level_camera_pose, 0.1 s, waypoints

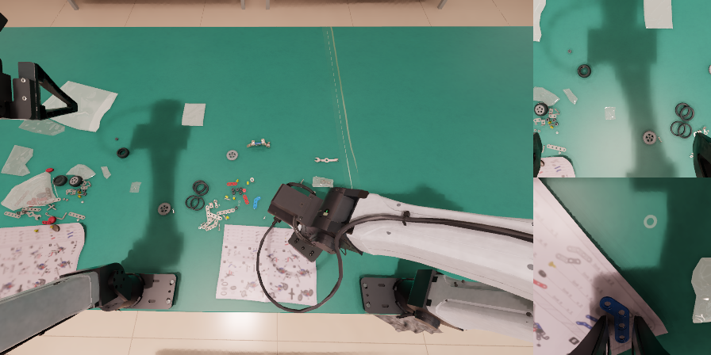R 94 539 69, -1 100 2, 65 -1 76, 17. L -348 242 224, 2 89 46, 100 0 -4, 98. Camera 556, -1 92 39, 100 1 0
R524635267499600502565499576017 L413561306502589546600500496098

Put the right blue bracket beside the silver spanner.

R523635267498600502565499576004
